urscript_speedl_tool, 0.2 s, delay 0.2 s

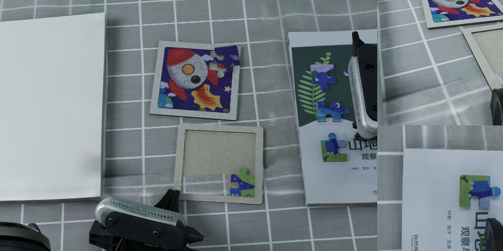R 197 662 312, -39 92 5, -3 -6 100, 7. L -30 698 235, 23 42 88, 96 1 -26, 0. Camera 711, -1 90 43, 100 2 0

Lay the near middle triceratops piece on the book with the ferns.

speedl(in_tool([-0.009, -0.008, 0.025, 0.08, -0.01, 0.02]), a=5) # right
rq_move(249) # right
speedl(in_tool([0.000, 0.000, 0.000, 0.00, 0.00, 0.00]), a=5) # left
rq_move(255) # left
